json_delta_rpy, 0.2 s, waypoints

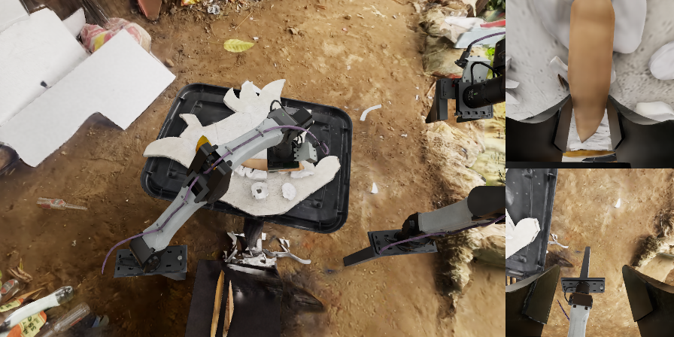R 274 -446 307, 45 1 -89, -1 -100 -2, 87. L 286 -1 48, -3 -16 -99, -100 10 1, 46. Camera -137 146 910, 43 -8 -90, -8 -100 5

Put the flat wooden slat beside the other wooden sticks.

{"right": {"position": {"x": -0.1, "y": 0.1, "z": 0.1}}, "left": {"position": {"x": 0.0, "y": 1.1, "z": 8.3}, "rotation": {"roll": -0.6, "pitch": -0.6, "yaw": -0.5}, "grip": 0.47}}
